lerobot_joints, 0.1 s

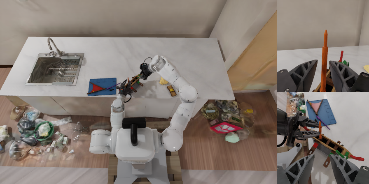R joints 19 -59 -18 -64 61 31 57, 562 -39 284, 15 55 -82, 98 -21 4, 28. L joints 84 -96 -87 -99 9 11 -16, 574 72 184, 95 -30 -2, -30 -95 -2, 22. Camera -182 -29 1351, 48 1 -88, -2 -100 -2
{"right_j1.pos": 18.6, "right_j2.pos": -58.6, "right_j3.pos": -17.6, "right_j4.pos": -64.4, "right_j5.pos": 60.5, "right_j6.pos": 31.1, "right_j7.pos": 57.0, "right_grip.pos": 37, "left_j1.pos": 84.0, "left_j2.pos": -96.5, "left_j3.pos": -87.5, "left_j4.pos": -98.6, "left_j5.pos": 8.7, "left_j6.pos": 10.9, "left_j7.pos": -16.1, "left_grip.pos": 29}

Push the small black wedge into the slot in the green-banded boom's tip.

{"right_j1.pos": 15.5, "right_j2.pos": -49.8, "right_j3.pos": -13.8, "right_j4.pos": -79.6, "right_j5.pos": 64.9, "right_j6.pos": 32.2, "right_j7.pos": 40.3, "right_grip.pos": 34, "left_j1.pos": 86.1, "left_j2.pos": -96.1, "left_j3.pos": -87.6, "left_j4.pos": -100.9, "left_j5.pos": 8.6, "left_j6.pos": 10.8, "left_j7.pos": -16.5, "left_grip.pos": 31}
